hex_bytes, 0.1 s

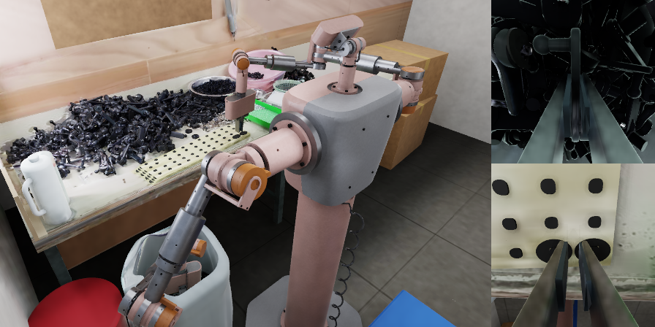R -28 695 1280, -6 100 8, 72 -1 70, 9. L -237 1123 753, -7 100 -5, -92 -9 -39, 6. Camera 740, 0 56 83, 100 0 0

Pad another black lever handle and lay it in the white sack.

800800800800800800E118188138227CA7E6866FFF
